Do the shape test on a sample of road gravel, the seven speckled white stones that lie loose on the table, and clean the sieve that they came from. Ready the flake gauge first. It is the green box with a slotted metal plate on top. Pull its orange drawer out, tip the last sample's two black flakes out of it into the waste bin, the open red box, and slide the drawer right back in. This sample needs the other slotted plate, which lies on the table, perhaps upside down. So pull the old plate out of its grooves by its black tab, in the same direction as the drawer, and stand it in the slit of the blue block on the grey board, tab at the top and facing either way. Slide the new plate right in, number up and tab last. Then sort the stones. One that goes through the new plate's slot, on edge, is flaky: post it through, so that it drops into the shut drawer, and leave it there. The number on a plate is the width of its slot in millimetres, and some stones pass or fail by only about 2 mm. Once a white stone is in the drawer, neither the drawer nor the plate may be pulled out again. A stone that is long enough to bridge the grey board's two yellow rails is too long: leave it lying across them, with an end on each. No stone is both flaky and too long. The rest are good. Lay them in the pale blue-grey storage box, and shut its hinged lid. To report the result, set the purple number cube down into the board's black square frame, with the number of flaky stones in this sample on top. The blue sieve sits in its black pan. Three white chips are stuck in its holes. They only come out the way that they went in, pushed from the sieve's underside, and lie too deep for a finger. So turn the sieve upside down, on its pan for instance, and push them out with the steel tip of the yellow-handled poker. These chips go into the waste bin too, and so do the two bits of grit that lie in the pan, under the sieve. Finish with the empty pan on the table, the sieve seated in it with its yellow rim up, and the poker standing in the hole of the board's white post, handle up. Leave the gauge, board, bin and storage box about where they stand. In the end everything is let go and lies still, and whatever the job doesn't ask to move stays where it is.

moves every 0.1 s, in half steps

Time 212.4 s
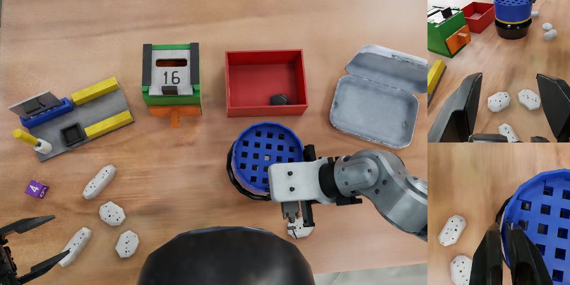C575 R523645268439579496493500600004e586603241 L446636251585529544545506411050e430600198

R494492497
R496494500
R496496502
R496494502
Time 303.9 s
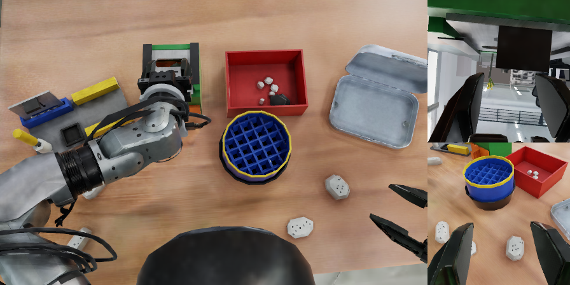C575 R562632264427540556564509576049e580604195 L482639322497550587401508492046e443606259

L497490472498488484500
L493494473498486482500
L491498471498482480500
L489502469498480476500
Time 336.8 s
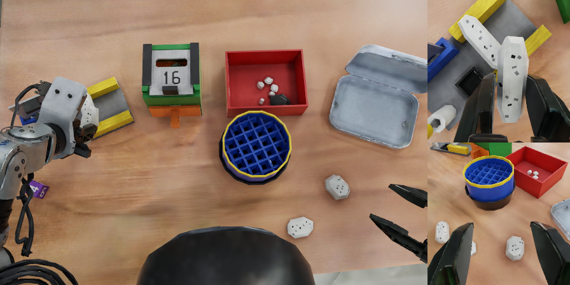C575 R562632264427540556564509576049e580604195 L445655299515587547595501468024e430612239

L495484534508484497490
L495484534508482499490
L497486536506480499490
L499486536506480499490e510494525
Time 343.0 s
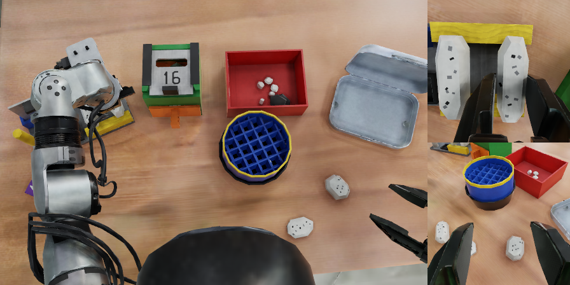C575 R562632264427540556564509576049e580604195 L452663315491596525590497543024e453615263

L496504498
L496504498
L496504498
hold
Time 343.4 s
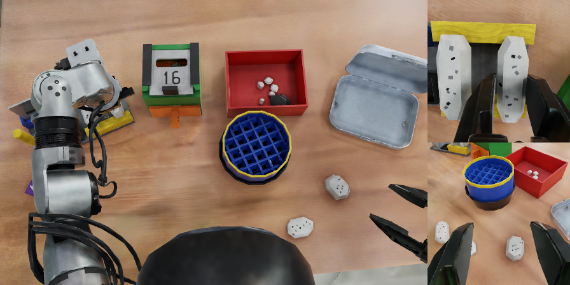C575 R562632264427540556564509576049e580604195 L452664314491596525590497544024e453615263

hold
hold
hold
L500500500498502500514
L500500500500502500508
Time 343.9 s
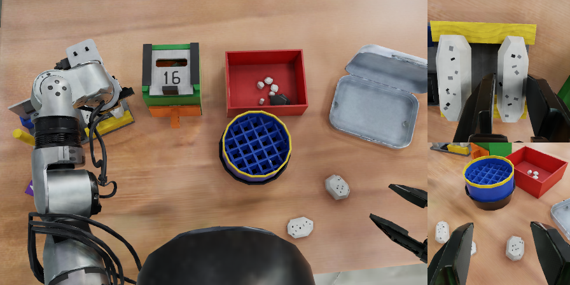C575 R562632264427540556564509576049e580604195 L452664314491596525590498544029e453615263

R494506497502494496500 L500488498498502500506
R488512495503488492500 L502474496
R485516493503486490500 L502470496
R487518491501486490500 L501466506506498499500
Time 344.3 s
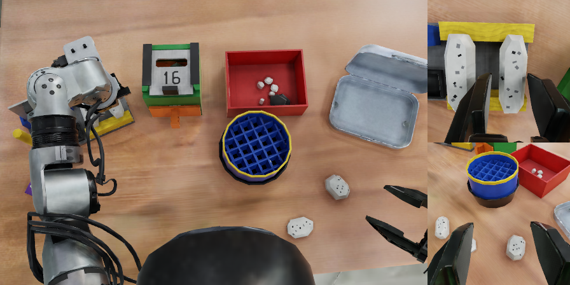C575 R561634263426542553560506580049e580604195 L452660314490596524590499543032e452614263

R485516493501484490500 L497468510510498499500
R485516493501484490500 L494466516514496499500
R487516493501484490500 L493468515512496499500
R487516493501486490500 L492476521516496500500
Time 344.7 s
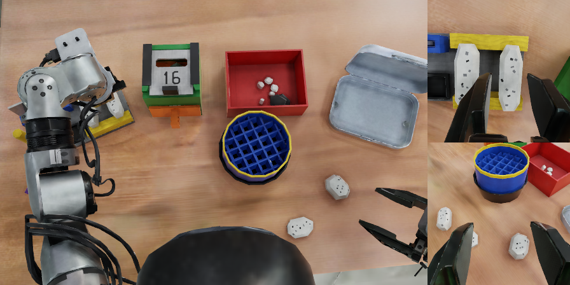C575 R559636262425546547554502584049e580605196 L450656316488595530589497545032e452615262

R487516493501484490500 L487484527520494502500e502508498
R485518493501484490500 L483488533524494502500e500510496
R485516493501484490500 L481490532522492504500
R487518493501486490500 L477488532524496504500
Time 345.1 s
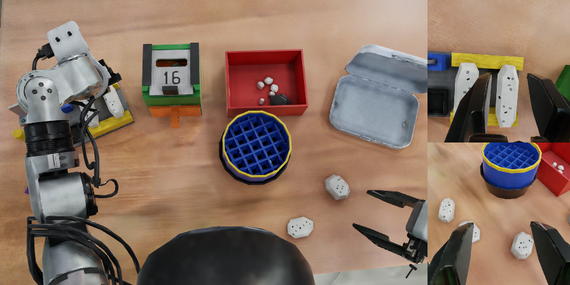C575 R557639261424550542547498588049e581606197 L448654321486590541588492547032e451616261

R487518493501484490500 L477486530526498504500
R487518493501484490500 L477486530526500504500
R489516493499486492500 L483486527522500504500
R489518493499486492500 L482484522524502504500
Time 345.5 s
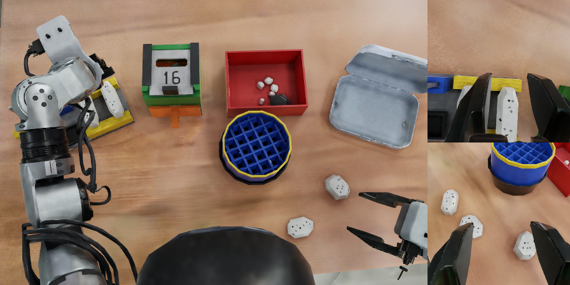C575 R555642260424554536540496591049e582606199 L445652325485583553588487546032e449618259

R486520495499484490500 L480482520526506504500
R486522495499482488500 L478478524530508505500
R487526493499480488500 L482472524534514505500
R485530493499476486500 L482470520536520505500
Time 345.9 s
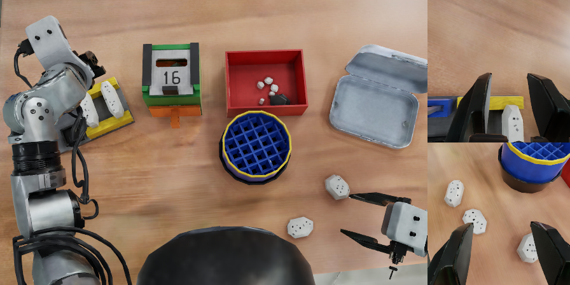C575 R553645260424559528530493595049e583607201 L441649328486573567591482538032e445620255

R485532491499476486500 L489468511536526505500
R487534491498476484500 L500468504536532505500
R487532491497478486500e510496523 L511472493532536503500
R487530491497478486500 L515472485530538501500
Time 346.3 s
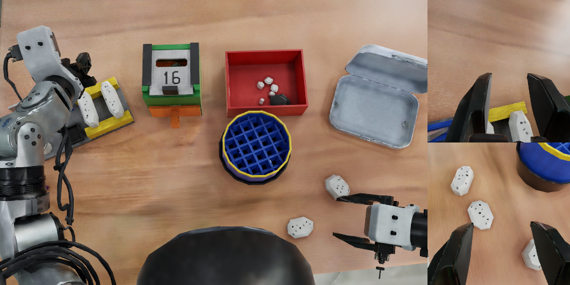C575 R551650258427566517516492598049e585607205 L441646328499559581596479516032e439622248

R493520493499486490500 L513478489520526500500
R492516495499490492500 L513482487514520499500
R492514497499490494500 L512486481512520499500
R490514497499488492500 L509488473512522499500
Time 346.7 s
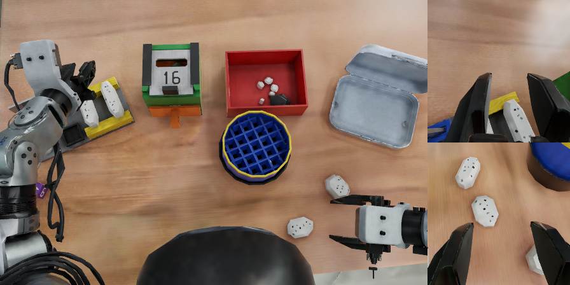C575 R550653258429569512509492599049e585607207 L444645324512553584598478500032e436623242

R492512495499490494500 L506486482512516499500
R494510495499492494500 L506486482510514497500
R494508497499492494500 L504490478508516497500
R494510497499490494500 L505490472508518499500
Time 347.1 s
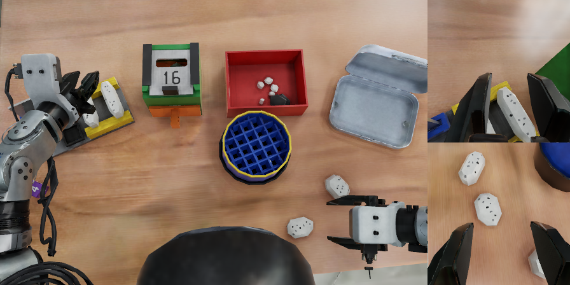C575 R549655257431572508505493600049e586607209 L446645320522550584597477488032e434623237

R492510497499490494500 L506488474510518499500
R494508497500492496500 L504488480508512499500
R494508497498492496500 L502488480508512499500
R494506497500492496500 L500490476508512499500
